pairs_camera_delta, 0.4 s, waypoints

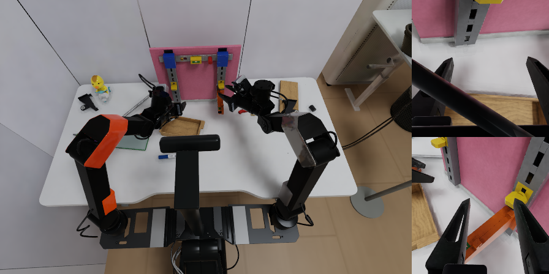R 70 -180 831, -71 -48 52, 67 -68 29, 44. L -126 -143 901, 27 -46 85, 96 2 -29, 76. Camera 806, -1 -49 -87

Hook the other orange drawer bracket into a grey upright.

R: position x=-51 y=+30 z=-34 rotation rx=-24.7 ry=-15.1 rz=+25.5 grip=-1 | L: position x=-121 y=+9 z=+10 rotation rx=-13.4 ry=-9.4 rz=+34.8 grip=+1
